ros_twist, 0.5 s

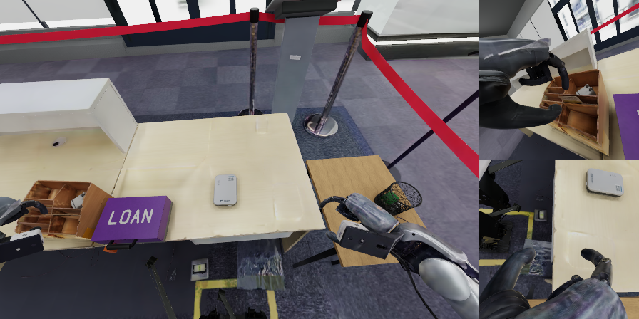R 359 -247 171, 12 58 -80, 98 4 17, 60, tips 73 74 133, 63 152 132, 38 110 68, 21 117 74, -1 120 70. L 385 511 177, 24 -5 -97, -97 5 -24, 31, tips 54 -102 134, 42 -145 136, 17 -116 74, -1 -125 83, -22 -128 77. Camera 227 -33 638, 58 1 -82, -3 -100 -3

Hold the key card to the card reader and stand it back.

right_twist: {linear: {x: 0.000, y: 0.000, z: 0.000}, angular: {x: 0.00, y: 0.00, z: 0.00}}
right_gripper: {position: 0.064}
right_thumb: {thumb_x: 0.000, thumb_y: 0.000, thumb_z: 0.000}
right_index: {index_x: 0.000, index_y: 0.000, index_z: 0.000}
right_middle: {middle_x: 0.000, middle_y: 0.000, middle_z: 0.000}
right_ring: {ring_x: 0.000, ring_y: 0.000, ring_z: 0.000}
right_little: {little_x: 0.000, little_y: 0.000, little_z: 0.000}
left_twist: {linear: {x: 0.016, y: 0.016, z: -0.013}, angular: {x: 0.04, y: 0.02, z: -0.04}}
left_gripper: {position: 0.030}
left_thumb: {thumb_x: 0.000, thumb_y: 0.000, thumb_z: 0.000}
left_index: {index_x: 0.000, index_y: 0.000, index_z: 0.000}
left_middle: {middle_x: 0.000, middle_y: 0.000, middle_z: 0.000}
left_ring: {ring_x: 0.000, ring_y: 0.000, ring_z: 0.000}
left_little: {little_x: 0.000, little_y: 0.000, little_z: 0.000}
